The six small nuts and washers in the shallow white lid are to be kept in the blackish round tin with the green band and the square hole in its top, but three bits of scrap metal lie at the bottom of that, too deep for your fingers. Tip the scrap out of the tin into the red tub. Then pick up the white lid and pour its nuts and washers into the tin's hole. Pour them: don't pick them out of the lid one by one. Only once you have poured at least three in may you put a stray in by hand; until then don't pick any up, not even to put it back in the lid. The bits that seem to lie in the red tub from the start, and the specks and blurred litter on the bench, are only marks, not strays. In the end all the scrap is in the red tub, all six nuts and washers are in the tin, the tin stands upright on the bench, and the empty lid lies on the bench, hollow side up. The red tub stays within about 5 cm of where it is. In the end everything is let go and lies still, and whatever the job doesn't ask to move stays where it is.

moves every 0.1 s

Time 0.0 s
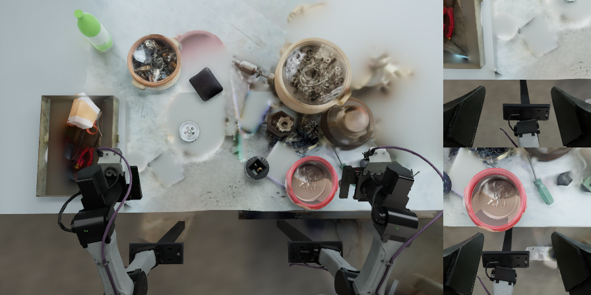C585 R605751246499588548600500501087 L428751248500587549600500500087

R488507503503496501460 L507511506503501500500
R476514505505492502460 L514521512505503499500
R465520507508488503471 L520529516508504499500
R460515510513487504494 L522524522513504499500
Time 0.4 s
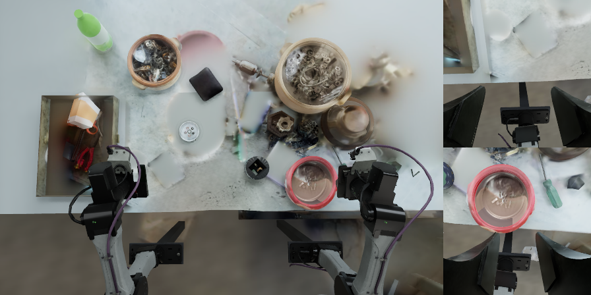C585 R598759246494588546599501510045 L432761249503588547600498496087

R459510513516487505500 L522520526517503499500
R469502513514491505500 L515508524516501499500
R469503515514491505500 L516509525516501499500
R466507515514490506500 L517511527516501499500
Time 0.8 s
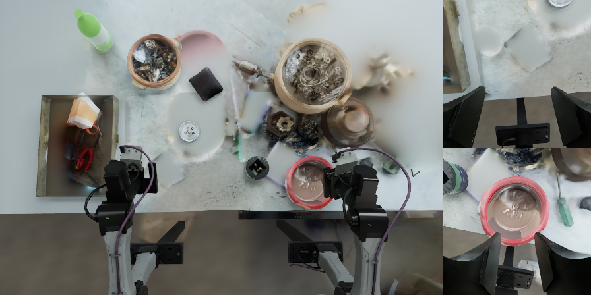C585 R588765249486584553597502523044 L438770254507584554600498492087

R459513513514488506500 L521519526516502499500
R467505511512491506500 L516511522514501499500
R467502514514491507500 L515509524515501499500
R465503515515490507500 L516509527517501499500
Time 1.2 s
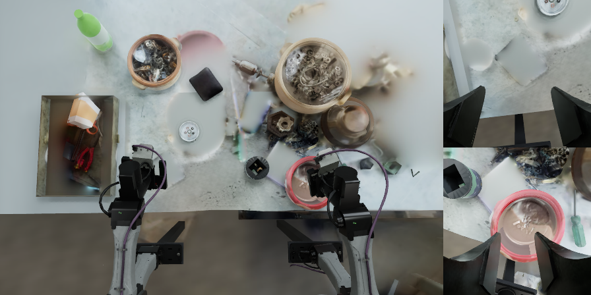C585 R579770251479580556594503533044 L443779258509580559599497488087

R459509513514488507500 L520516527517502499500
R467503512512490507500 L516509523515501499500
R467501514513490507500 L516506526516501498500
R465503515514489508500 L517507529517501498500
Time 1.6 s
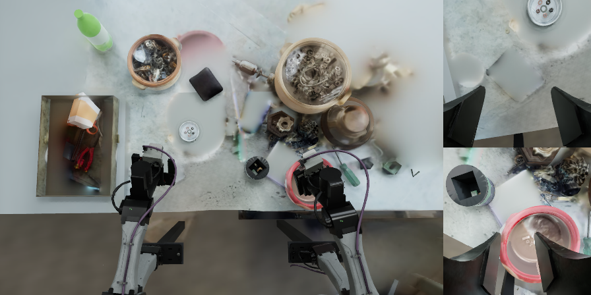C585 R568778253469575559589503545044 L449788263512574566599498484087

R459509514514487508500 L521516529516502498500
R465503511513489507500 L517511524513501498500
R467502515513490507500 L517512527514501498500
R466506518513491507500 L518514529515501498500
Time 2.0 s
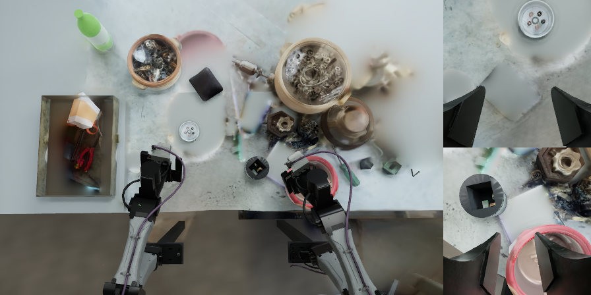C585 R559783256459569560584502554044 L454796267516568572598499480087

R462515518512489507500 L522522529515502498500
R469513515509491505500 L517515525512501498500
R472515518509493505500 L516512528513501497500
R473516521509494505500 L517510532515501497500
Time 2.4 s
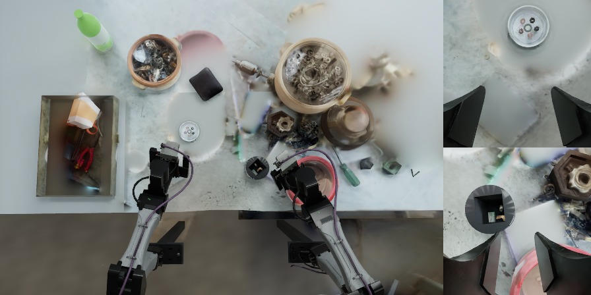C585 R551791259453565560580501560044 L459805272519563575597499476087

R472522521508494505500 L519517531514501497500
R477519517507495504500 L517514525511501498500
R484506513507497504500 L513507525511500497500
R489493510507498504500 L510501526511499497500
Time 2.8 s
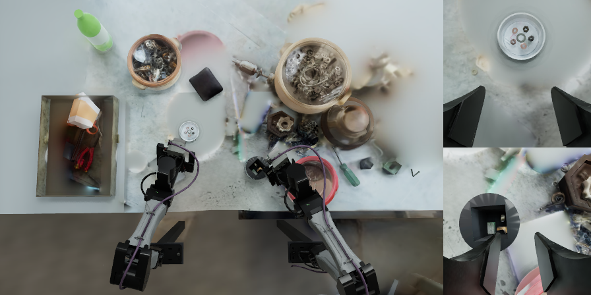C585 R546799262451563560578501563044 L464813278521559578597500474087

R492490507506498504500 L509503523509499498500
R493493504504498503500 L509504519507499498500
R494495503503498502500 L508501517507500498500
R494496502503498502500 L507498517507500498500
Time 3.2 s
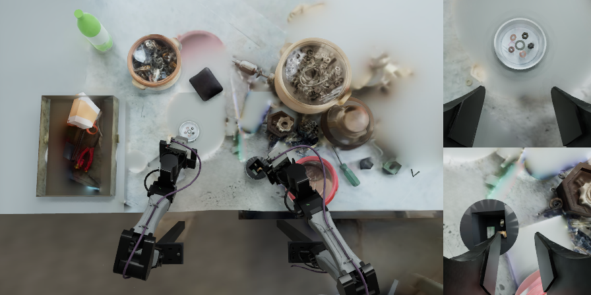C585 R546798263450561561578500563044 L465817281522557579596500473087

R494496502503498502500 L507497516506499498500
R494496502503498502500 L507497515506499498500
R495497501502498502500 L507496516506500498500
R495497501502498502500 L508495517506500498500
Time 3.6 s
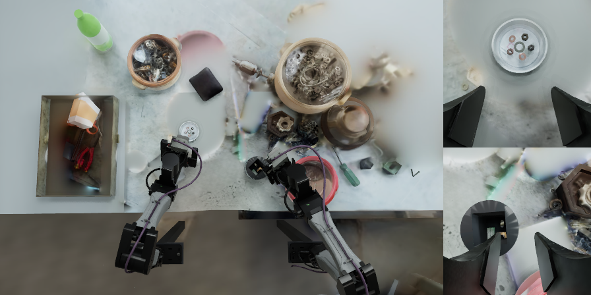C585 R545797264450561562578500563044 L466821283522557579596500473087

R495497501502498502500 L507492515506499498500
R495497501502498502500 L507489514506500498500
R495497501502498502500 L506486514506499498500
R495497501502498502500 L505487514506499498500
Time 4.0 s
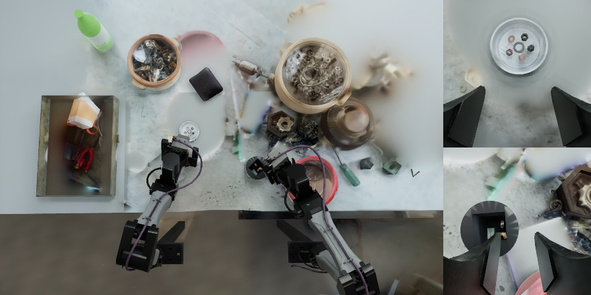C585 R545797264450560562578500563044 L466822283522557580596500473087

R496498501 L505487513506499498500
R497499500 L505488513506499498500
R498500499 L505489512505499498500
L505489512505499498500
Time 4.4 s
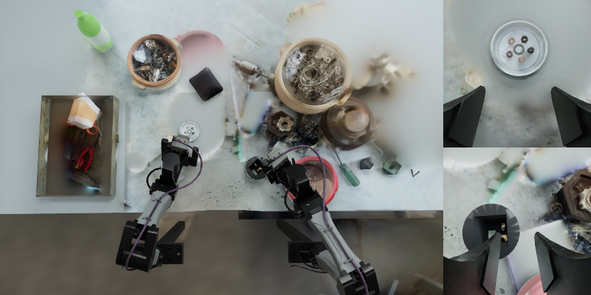C585 R544797264448559562577500564044 L466821283522556580596500473087

L505490511505499498500
L505490511505499498500
L505490511505499498500
L505490511504499499500
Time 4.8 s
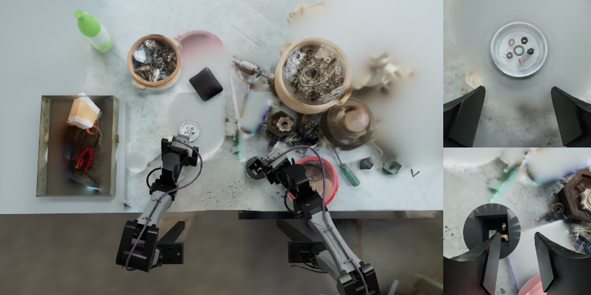C585 R544797264448559562577501564044 L466821284522555580596500473087

L505491510504499499500
L504491509504499499500
L503492508503499499500
L502493508503499499500
L503493508503499499500
L503493508503500499500
L503493508503500499500
L503493508503500499500
L503493508503500499500
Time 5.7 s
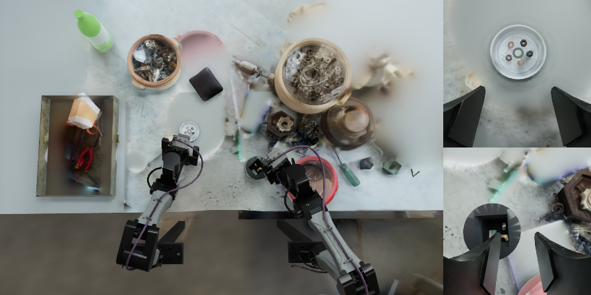C585 R544797264448559562577501564044 L467820284522555581596501473087

L503492508503499499500
L502493507503500499500
L502495504
L501497502
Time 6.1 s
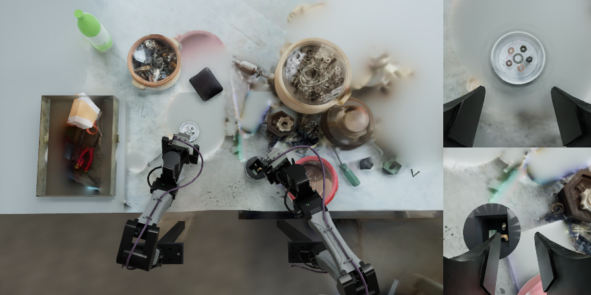C585 R544797264448559562577500564044 L467819286522553582596501473087

L501498502
L501498501
L501498501
L501498501
L501498501
L501498501
L501498501
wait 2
R495508505500497500500 L501502502
R492514508500494500500 L501504504
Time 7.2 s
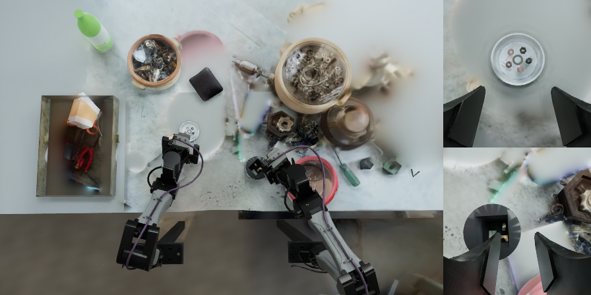C585 R544797264447559561576500565043 L468819286523552582596501473087

R491516509500494500500 L501504504
R492517508500496500500 L501506504
R493512508 L502505505
R494511508 L502506505
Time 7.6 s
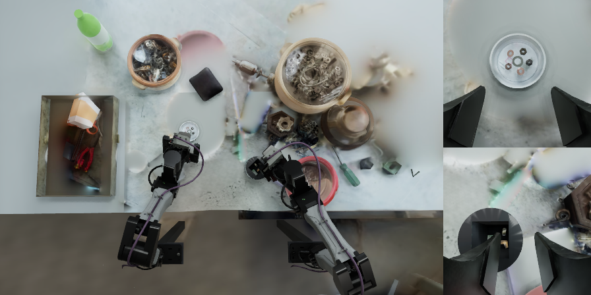C585 R542802266445559559573500568043 L468821287523552582596500473087

R495512506 L501505505
R496511504 L501504504
R496510504 L501504505
R496510505 L501506505
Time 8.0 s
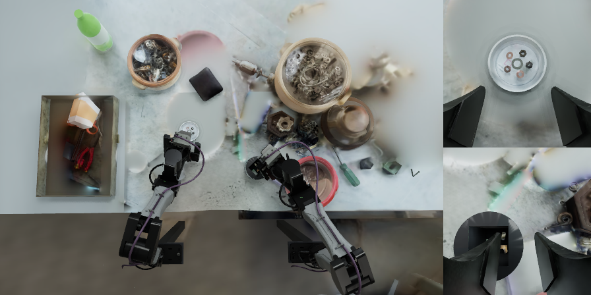C585 R540804267444558559573500568043 L468822289523552582596500473087

R496512505 L501508505
R497511504 L501507504
R499508503 L501504503
R500506502 L500501502
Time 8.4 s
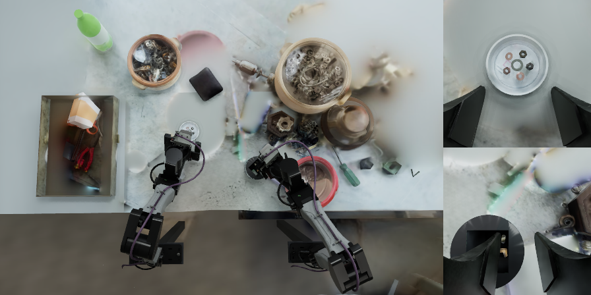C585 R539806268444558559573500569043 L469824289523552582596500473087

R500505502 L500500502
R500506501
R501506501
R501507501
R501507500 L500502500
R501507500
R501507500
R501506501
R501506501
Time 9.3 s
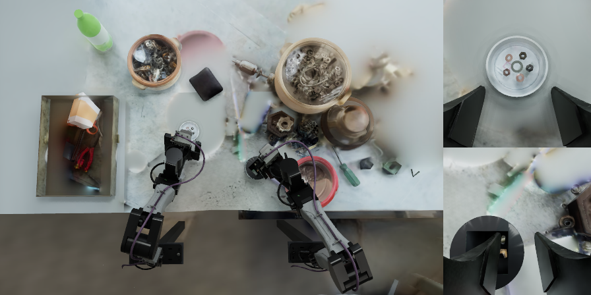C585 R539806268444558559573500569043 L469824290523552582596500473087

R500505501
R500504501
R501504501
R500504501
R501504501
R501504501
R500504501
R500504501
R501504501
R501503501
R501503501
R500503501499501499460 L501500503
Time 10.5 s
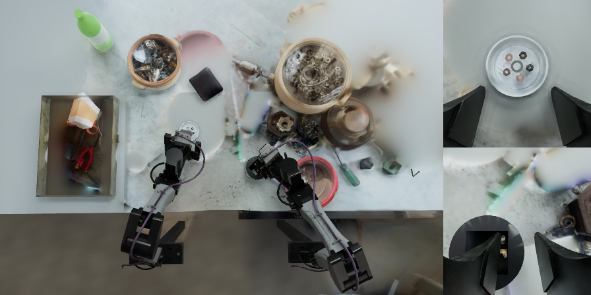C585 R539807268444558559573500569043 L469824290523552582596500473087

R501503501499501499460 L501500505
R501503501499501499476 L502500509
R501503501499501500483 L502500510
R501496501499501499483 L503501510
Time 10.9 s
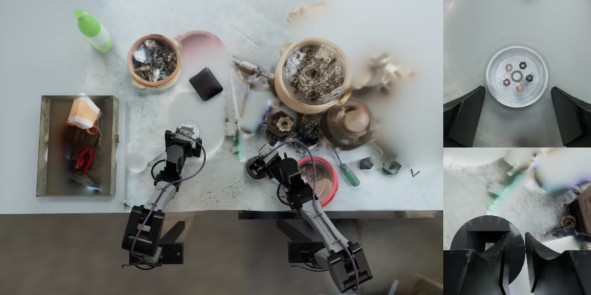C585 R539806268444558559572500569019 L470823294523550583596500473087

R501489501499501499483 L502503509
R502474501 L501505506
R503460501498501498490 L501507503496500501500
R503446501 L500508502496500501500
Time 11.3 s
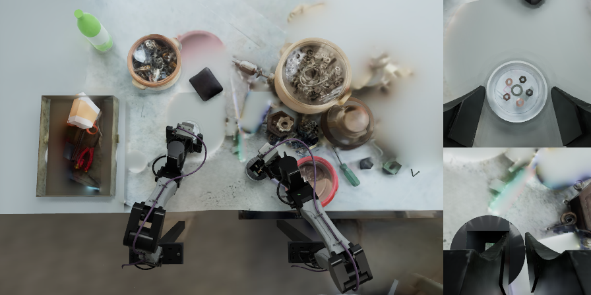C585 R539804268445562556572501569019 L471822298523548584596500473087

R502446503 L499509499495500501500
R508445501503500495490 L499509499495500501500
R513450498501500491490 L500509499495500501500
R517451497500500488490 L500509501495500501500
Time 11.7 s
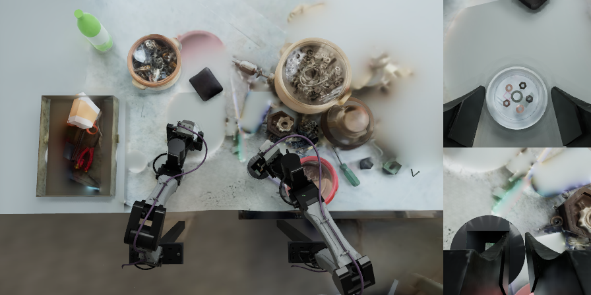C585 R540791269446563556571498570019 L471822300523548584596500473087

R516457497501501490490 L499509499495500501500
R520465494501501488490 L499510497495500501500
R522472493500501487490 L499510496495500501500
R523474494501501487490 L499510496495500501500
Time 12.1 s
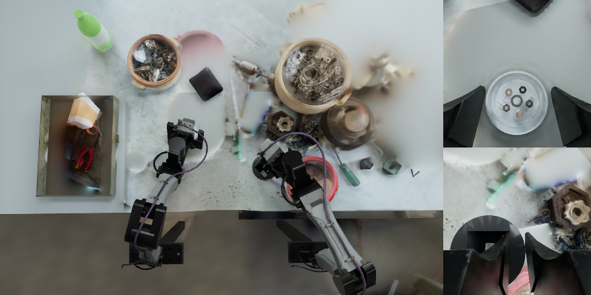C585 R543785268452569554569492572019 L472822301523549584596500473087

R520474496502501489490 L499509496495500501500
R519476496502501490490 L498508496496500501500
R517477497502502491490 L498509496496500501500
R514478499503502494490 L498509495496500501500
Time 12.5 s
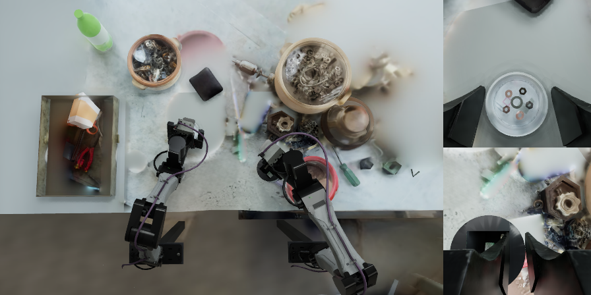C585 R547782267458574553568487573019 L472822301523549584596500474087

R511484500503502496490 L498508496496500501500
R509489500503502497490 L498507496496500501500
R508491501503502498490 L498507496496500501500
R507491501503502499490 L498508495496500501500
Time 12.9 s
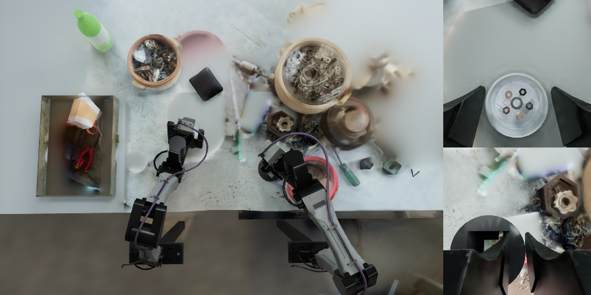C585 R547782267459575553567485573019 L472822302523549584596500474087

R507490500503503499490 L498509494496500501500
R507490500503503499490 L498509494496500501500
R507491500503503499490 L498509494496500501500
R507490500503503499490 L498509494496500501500
R506490501503502499490 L498509494496500501500
R506489501503502500490 L498508495496500501500
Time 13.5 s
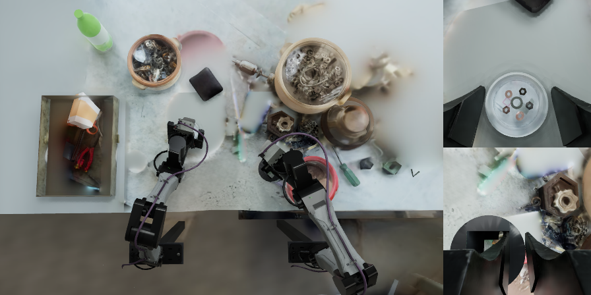C585 R548782266459575553567485573019 L472823301523549584596500474087

R506489501503502500490 L498507495496500501500
R506489501503502499490 L499505496
R506489501503502499490 L499503498
R506489501503502499490 L499502499
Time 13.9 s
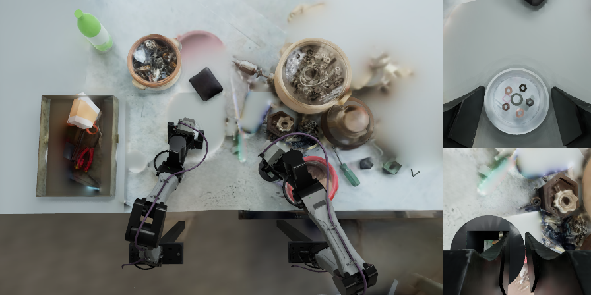C585 R548782266459575553567485573019 L472824300523552583596500474087

R506489501503503500490
R506489501503503500490
R506489501503503500490
R506489501503503500490
R506489501503502500490
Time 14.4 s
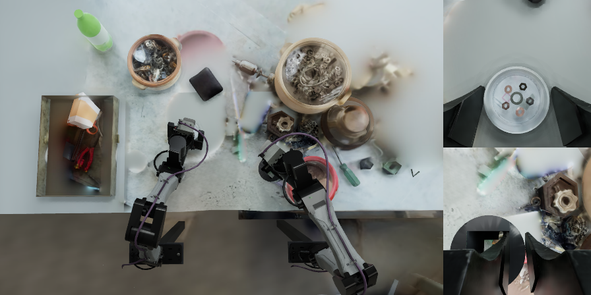C585 R548782266460575553567485573019 L472824300523552582596500474087

R505489500503502500490
R503490500
R503492500
R503493500
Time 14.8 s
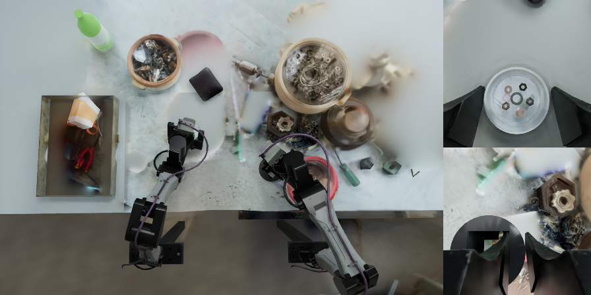C585 R548781266460574554567484572019 L472824300523552582596500474087

R503493500
R502489500
R503484500
R515478497501500492490
R528471495500499483490
R539468493500498477490
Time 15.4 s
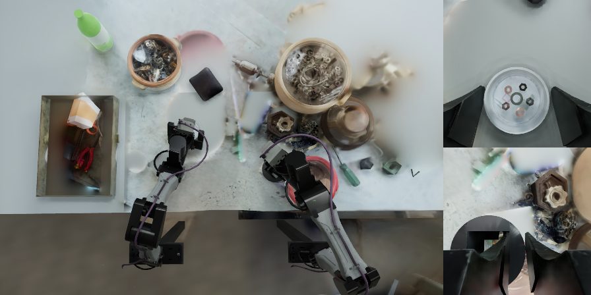C585 R551776266465576555566478572019 L472824300523552582596500474087

R547475490498498473490
R540491489496499477490
R545497488494499475490
R548497488494499473490
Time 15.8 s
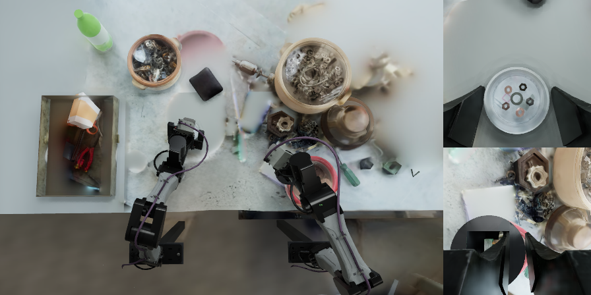C585 R561771264480582554558466574019 L472824300523552582596500474087

R539495492496499479490
R542496492496499477490
R546497490496499474490
R553496489496498470490
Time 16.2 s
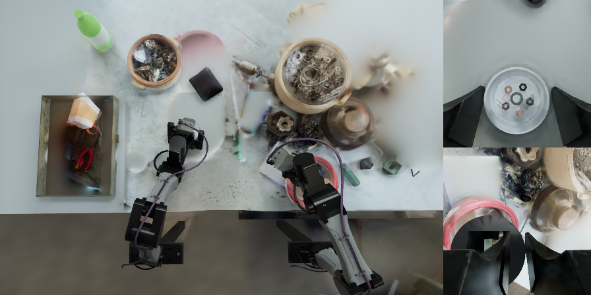C585 R571770262496586551549457576019 L472824300523552582596500474087

R557495488496498468490
R557495486496498467490
R557497484496498466490
R554498483495498465490
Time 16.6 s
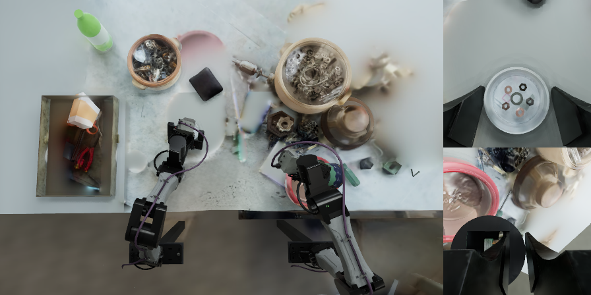C585 R584770260517584551534447577019 L472824300523552582596500474087

R552498484495498465490
R547497487495499465490
R543496489495499464490
R535494493497499464490
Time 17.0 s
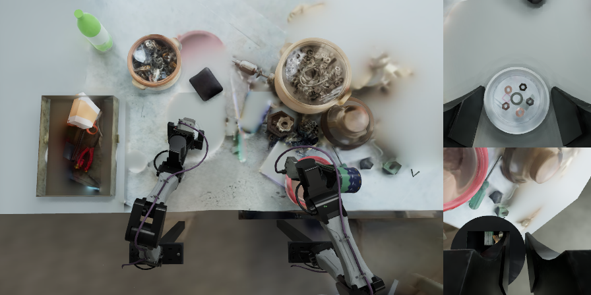C585 R595772256539579547517443581019 L472824300523552582596500474087

R527493495498498464490
R519492496498498465490
R512491497499498465490
R508492499498499464490
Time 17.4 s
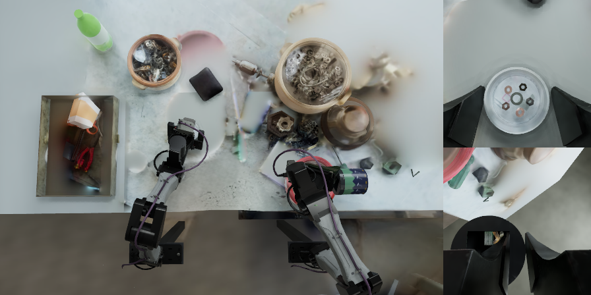C585 R598772255557567549499442581019 L472824300523552582596500474087

R505496500497499462490
R503500500496500461490
R502500499496500461490
R503497499498500464490
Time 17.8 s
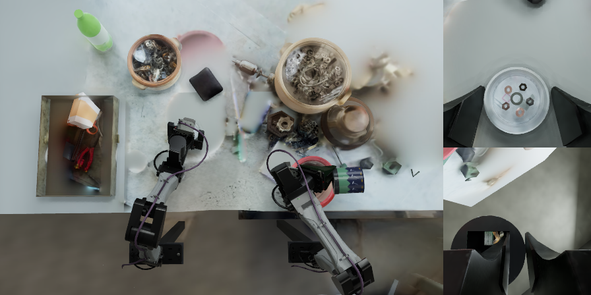C585 R597775256571550549480448583019 L472824300523552582596500474087

R503494499499500466490
R504491498499500473490
R504490498499500480490
R504489497499500484490
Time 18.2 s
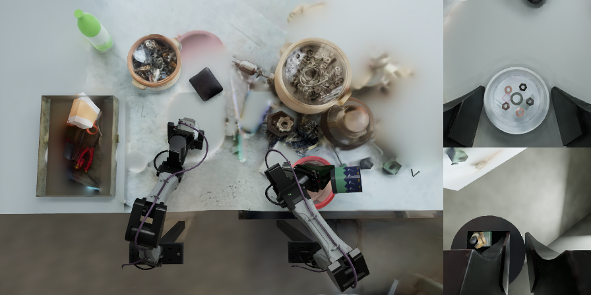C585 R596775256578539549473450582019 L472824300523552582596500474087

R504491497498500486490
R500487497495499492490
R497483496493498498490
R488485496491497505490
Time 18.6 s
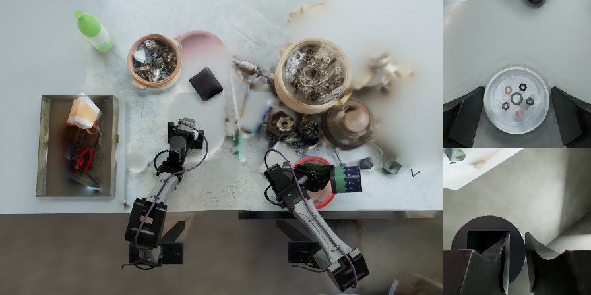C585 R595774256577540550473449582019 L472824300523552582596500474087

R482487495489497512490
R475493492487496515490
R472499489486497517490
R468505487485497517490
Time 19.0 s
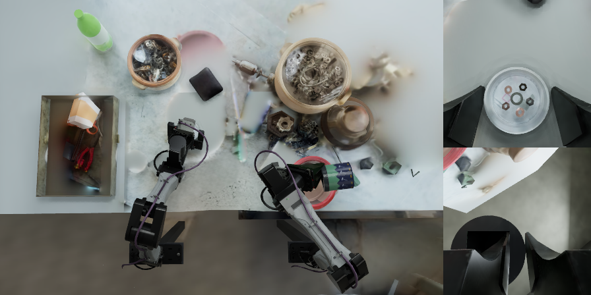C585 R586772258565555552478448582019 L472824300523552582596500474087

R464508487484497517490
R462512488484498516490
R460515489483498515490
R473514489485499509490
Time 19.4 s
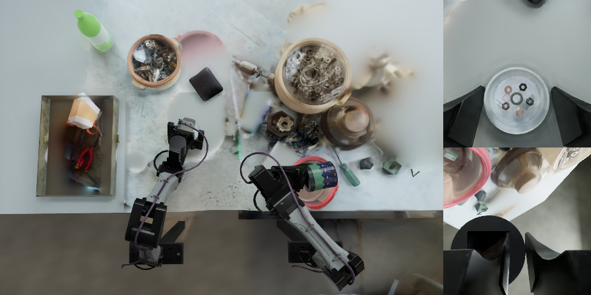C585 R570773257543574551488449585019 L472824300523552582596500474087

R472513488486499509490
R470513488486499510490
R472511490487499508490
R469512491487499509490
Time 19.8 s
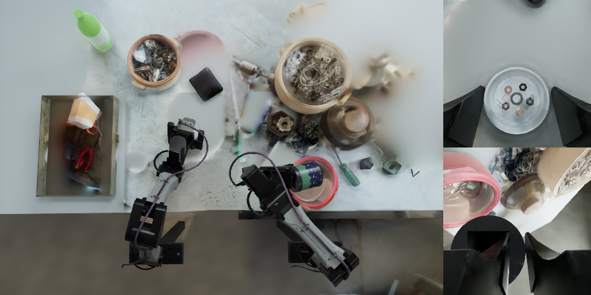C585 R559775257529583547493453588019 L472824300523552582596500474087

R467514490487499510490
R471513490488499509490
R467514490488499510490
R464514491488499512490
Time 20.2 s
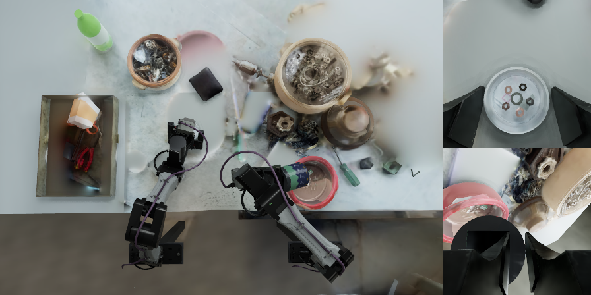C585 R548776257514589542497458591019 L472824300523552582596500474087

R466513493489499511490
R464515492488499512490
R460516493488499513490
R463515495490499512490
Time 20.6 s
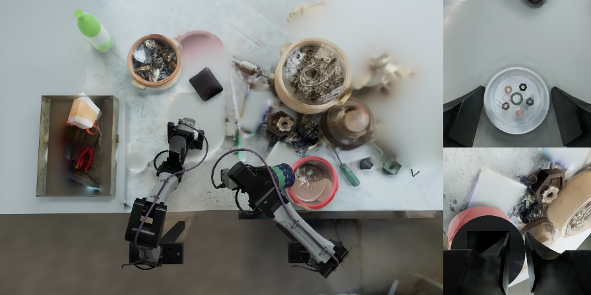C585 R537778256500593536500464593019 L472824300523552582596500474087

R459516496490498514490
R456516496489498516490
R461514497491499514490
R457515497490499517490
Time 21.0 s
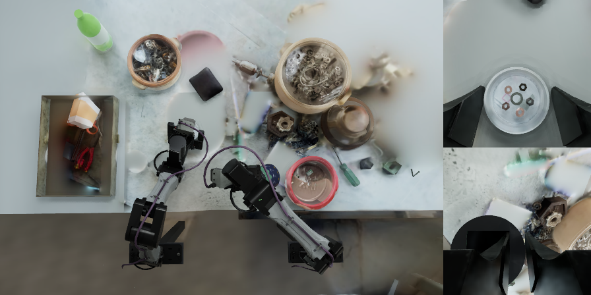C585 R526780256484594531503469595019 L472824300523552582596500474087

R454516497489498518490
R461514498491499515490
R458515499490498517490
R455515498490498520490
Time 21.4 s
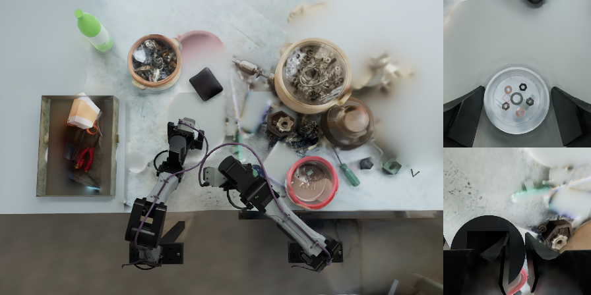C585 R516782256468591525505475597019 L472824300523552582596500474087

R452518498489497524490
R452522499488497525490
R457526497486496525490
R460521499487496527490
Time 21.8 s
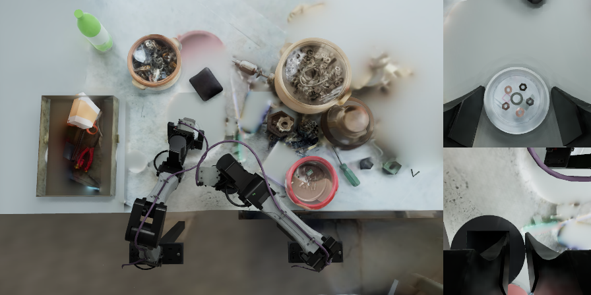C585 R504787255447583517506484599019 L472824300523552582596500474087

R467521502487497528490
R473519503488497529490
R478518502491497525490
R482514502494497522490
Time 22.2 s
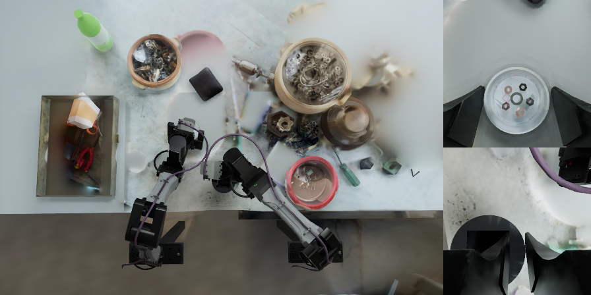C585 R500798255433574509508495600019 L472824300523552582596500474087

R483508501496496519490
R486505501497497516490
R489503502497497514490
R491504501497498511490
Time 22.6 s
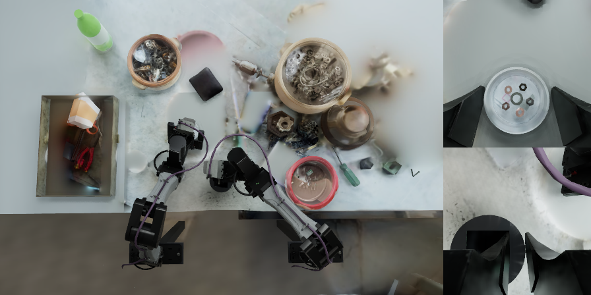C585 R497803256424565506506497600019 L472824300523552582596500474087

R493502500497498509490
R494503499496498507490
R496506498496499505490
R497509498496499504490
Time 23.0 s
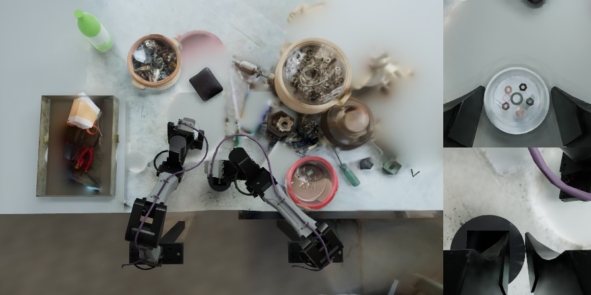C585 R496803256421561507505496600019 L472824300523552582596500474087

R499512498495499503490
R498511498495499503490
R498509498495499503490
R499510498495499503490
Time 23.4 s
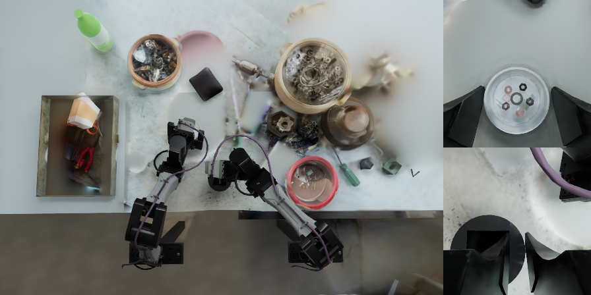C585 R496804257420560507506496600019 L472824300523552582596500474087

R499510497494499502490
R499509497494499502490
R499508497494499502490
R499508498494499502490
R499509498494499502490
R499509497494499501490
R499509497494499501490
R499509497494499501490
R499509497494499501490
R499509497494499501490
